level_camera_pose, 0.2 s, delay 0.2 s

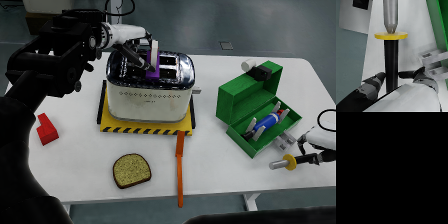R 466 633 392, -9 99 -9, -31 5 95, 18, tips 19 132 183, 23 171 204, 3 129 154, -17 138 147, -37 148 142. L 4 482 561, 63 77 -1, -1 2 100, 81, tips -39 82 194, -41 193 202, -4 124 152, 14 136 145, 32 148 139. Camera 690, 9 77 63, 99 -12 0
R617658348491599491469505595018t500500500i500500500m500500500r500500500l500500500 L501621390563577499499502600081t500500500i500500500m500500500r500500500l500500500

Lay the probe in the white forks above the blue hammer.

R613646363491599486457509590000 L486617387561579503493501600083
